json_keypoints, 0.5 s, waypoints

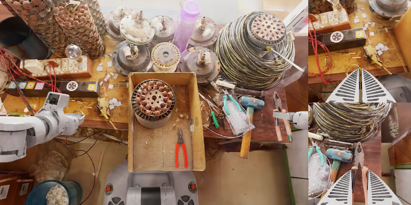R 607 -532 81, 32 0 -95, -1 -100 0, 44. L 610 272 85, 35 -7 -94, -21 -98 0, 4. Camera 442 -5 792, 30 -2 -95, -2 -100 1
{"right": {"points": [568.6, -531.6, 194.4, 607.6, -500.1, 80.8, 606.8, -563.7, 80.7]}, "left": {"points": [568.8, 280.5, 197.6, 607.8, 260.3, 85.2, 612.8, 284.1, 85.3]}}

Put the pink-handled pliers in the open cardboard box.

{"right": {"points": [552.8, -401.0, 325.4, 578.7, -376.3, 210.5, 581.0, -396.1, 208.5]}, "left": {"points": [568.7, 280.4, 197.8, 608.1, 262.3, 85.5, 612.2, 281.9, 85.5]}}
